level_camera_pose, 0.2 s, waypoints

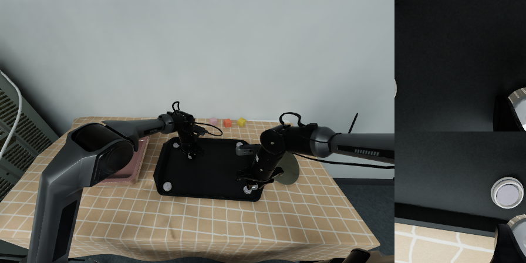R 193 467 234, 0 100 -4, 99 0 12, 29. L -26 518 400, 9 99 13, 84 0 -54, 29. Camera 534, 0 68 73, 100 0 0
R548617308500600496599500512029 L493629350509599513584500446029

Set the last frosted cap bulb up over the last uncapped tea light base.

R548617308500600496599500512023 L493625350509599514584500446023
